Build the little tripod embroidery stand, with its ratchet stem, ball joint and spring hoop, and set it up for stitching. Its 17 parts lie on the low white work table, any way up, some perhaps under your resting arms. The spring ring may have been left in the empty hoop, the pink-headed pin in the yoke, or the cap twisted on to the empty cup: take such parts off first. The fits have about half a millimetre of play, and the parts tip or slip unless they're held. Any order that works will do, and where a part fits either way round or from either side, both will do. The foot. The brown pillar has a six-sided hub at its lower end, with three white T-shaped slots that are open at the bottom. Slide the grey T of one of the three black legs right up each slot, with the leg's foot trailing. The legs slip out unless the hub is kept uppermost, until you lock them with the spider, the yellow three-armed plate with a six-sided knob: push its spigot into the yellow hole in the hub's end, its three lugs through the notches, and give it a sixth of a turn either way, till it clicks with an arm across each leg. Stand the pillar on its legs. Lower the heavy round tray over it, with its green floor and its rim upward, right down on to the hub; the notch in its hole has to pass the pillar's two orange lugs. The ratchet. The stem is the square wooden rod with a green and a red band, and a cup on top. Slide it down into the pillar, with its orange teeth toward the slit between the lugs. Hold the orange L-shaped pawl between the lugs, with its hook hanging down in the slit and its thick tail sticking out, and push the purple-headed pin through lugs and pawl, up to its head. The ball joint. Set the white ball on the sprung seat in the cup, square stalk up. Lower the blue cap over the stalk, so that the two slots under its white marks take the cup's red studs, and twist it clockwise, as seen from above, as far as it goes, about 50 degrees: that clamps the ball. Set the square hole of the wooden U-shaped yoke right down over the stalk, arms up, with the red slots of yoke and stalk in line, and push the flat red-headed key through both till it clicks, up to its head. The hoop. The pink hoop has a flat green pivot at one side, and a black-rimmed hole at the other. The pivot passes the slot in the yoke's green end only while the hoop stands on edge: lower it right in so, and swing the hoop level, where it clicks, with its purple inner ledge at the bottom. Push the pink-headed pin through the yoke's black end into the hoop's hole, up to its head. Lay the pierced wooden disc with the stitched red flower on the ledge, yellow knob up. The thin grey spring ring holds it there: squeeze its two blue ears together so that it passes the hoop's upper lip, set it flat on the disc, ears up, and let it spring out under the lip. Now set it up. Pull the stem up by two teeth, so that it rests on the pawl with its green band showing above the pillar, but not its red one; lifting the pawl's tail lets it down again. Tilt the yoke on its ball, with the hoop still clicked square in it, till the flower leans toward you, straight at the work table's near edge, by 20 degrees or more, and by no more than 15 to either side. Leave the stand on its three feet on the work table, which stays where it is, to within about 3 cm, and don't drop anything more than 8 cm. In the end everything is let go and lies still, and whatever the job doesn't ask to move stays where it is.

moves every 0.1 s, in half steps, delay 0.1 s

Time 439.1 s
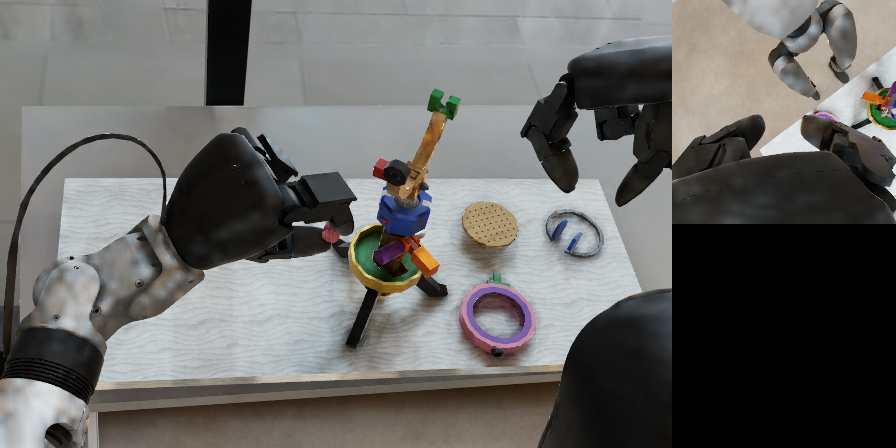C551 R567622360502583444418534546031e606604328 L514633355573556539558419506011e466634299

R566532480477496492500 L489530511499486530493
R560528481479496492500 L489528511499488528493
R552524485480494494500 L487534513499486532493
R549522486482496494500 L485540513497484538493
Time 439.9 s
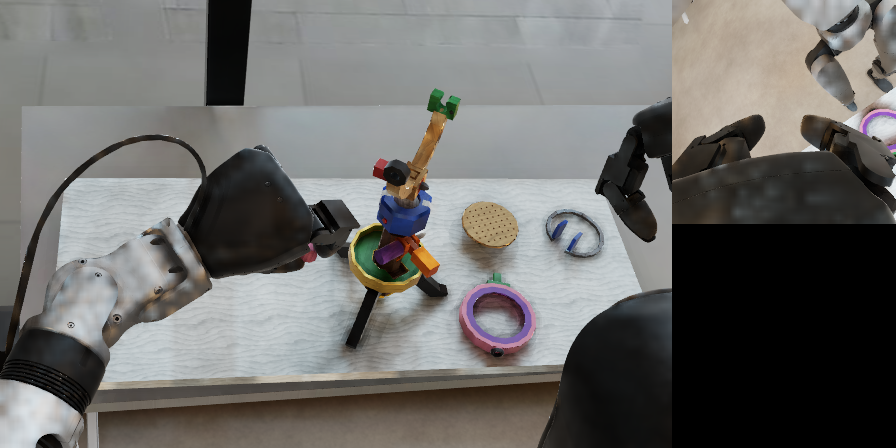C551 R583628357509573432421547539031e611607325 L510646358538581546584449521011e465631297

R496502496 L480556516498480544493
R496502496 L482556516498480544493
R496502496 L483560514498482544493
L484560517498482542493
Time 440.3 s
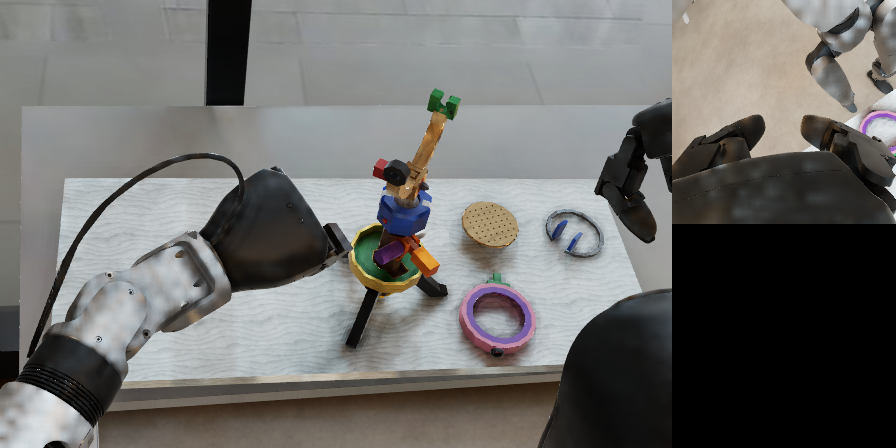C551 R583628356509572431420546538031e611607325 L508656360511588546591472531011e466633298

L482568516498482542493
L482572516498482542493
L485570515501488534493
L489566513502492524493
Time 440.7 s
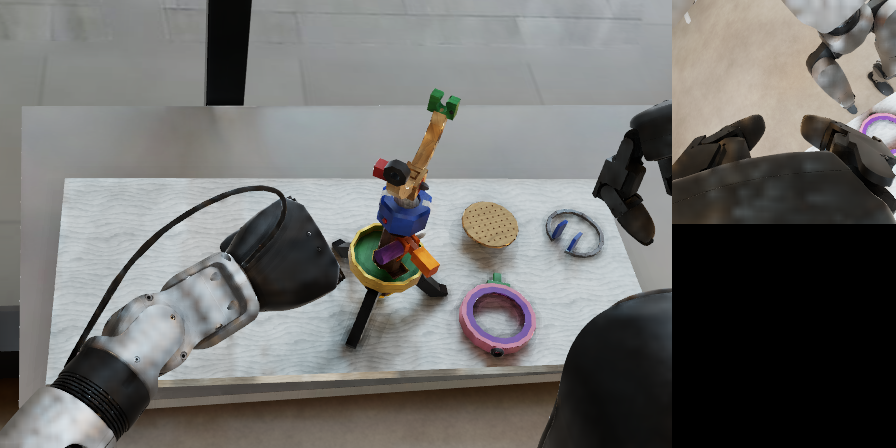C551 R582628356509572431420546538031e611607325 L506668361488589543592494539011e467637300

Re498488498 L489550509503494514493
Re498488498 L493536505503498508493e504506504
L496522504e502500504
L498516504
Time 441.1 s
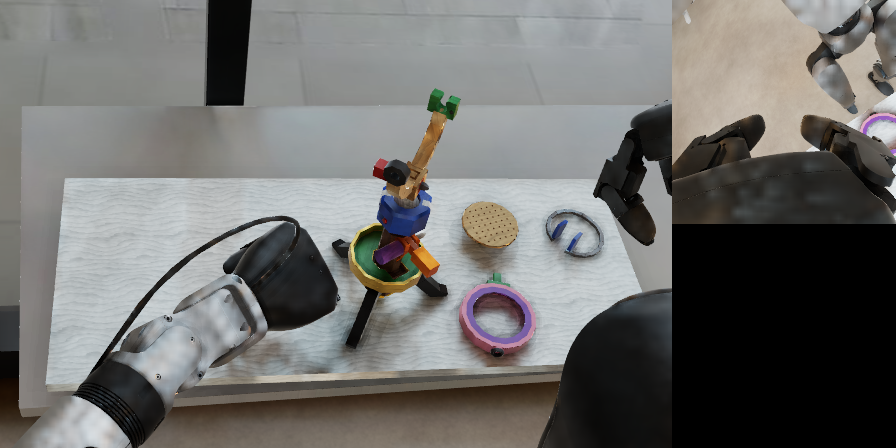C551 R582629356509571430420547538031e611606325 L505676362482588543591499541011e469640300

L498512504
L498510504
L500508504
L500508504
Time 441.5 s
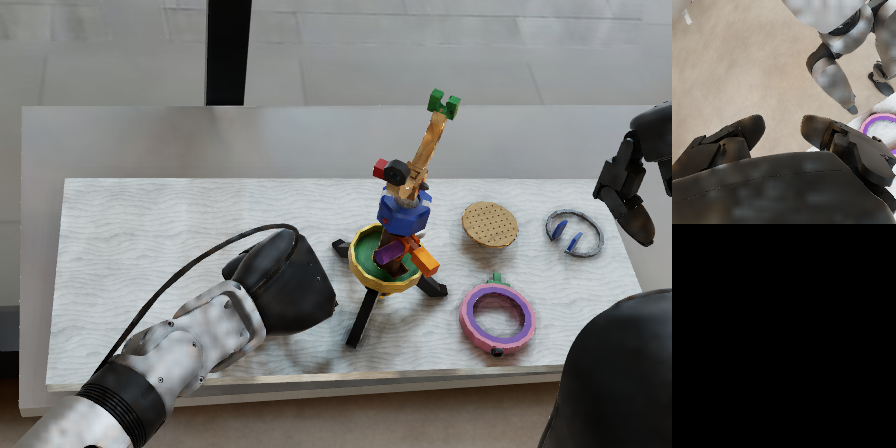C551 R582629356509571431420547538031e611606325 L505677362482588543591499541011e469640301

L500506502
L500504502
L500502502502500502527
L500502502500500502527
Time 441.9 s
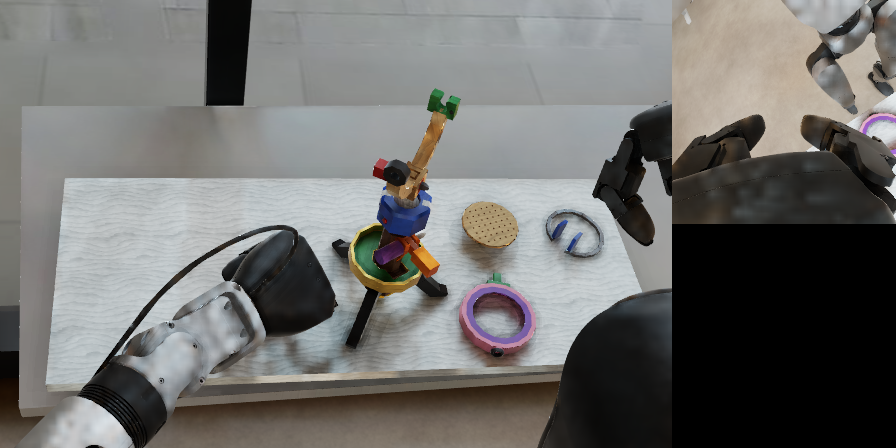C551 R582628356509572431420547538031e611606325 L505677363482588544591498541012e469640301

L500502502500500502520
L498502502500500502514
L500500500502500502510
L500500500500500500508
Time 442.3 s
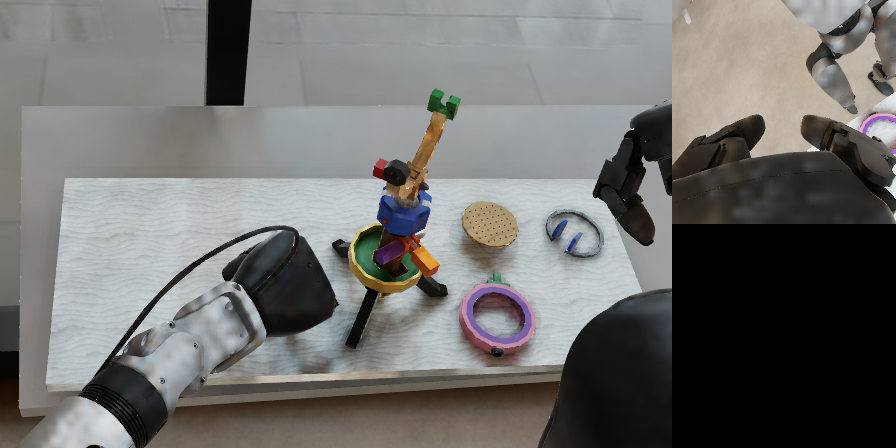C551 R582628356509572431420547538031e611606325 L505678363481588544591499541025e469640301

L500502500500500500507
L500502500500500500506
L500502500500500500506
L503492494500500500506
L503482488500500500506
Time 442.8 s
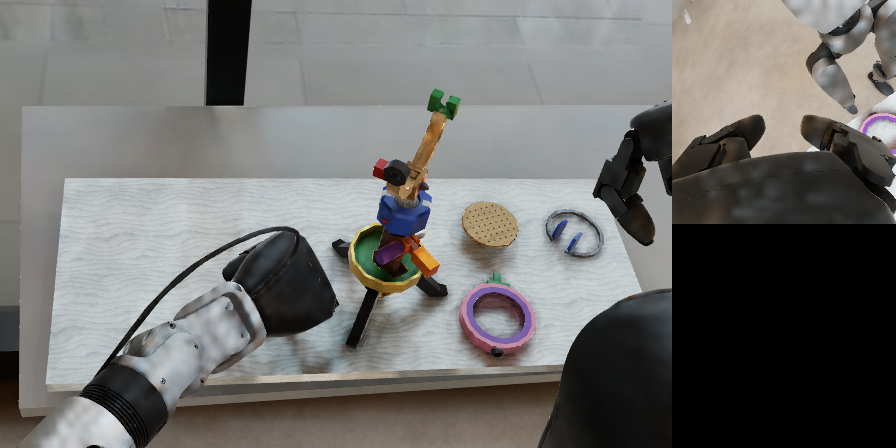C551 R582628356509572431420547538031e611606325 L505677363481588544591499541027e469640301

L505482490500500500506
L507478493500500496505
L505478494500500496505
L505476492502500496505
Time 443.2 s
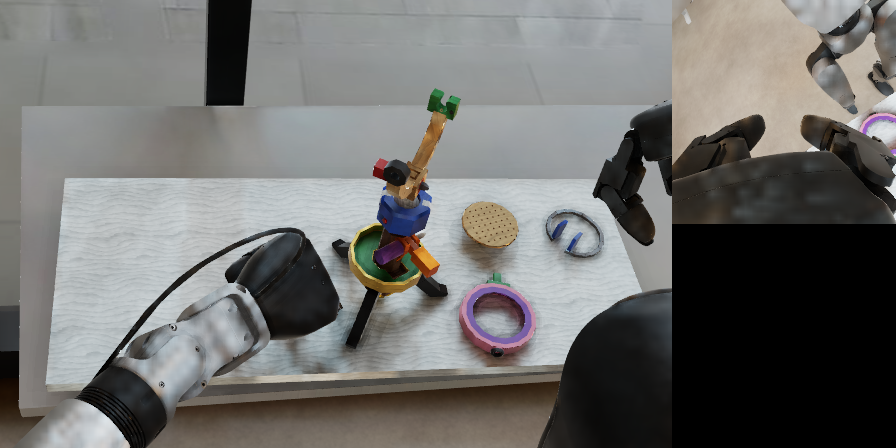C551 R582628356509572431420547538031e611606325 L506675361480588543591500541028e469639300

L505478492502500498505
L505478494502498498505
L503478494
L503482494
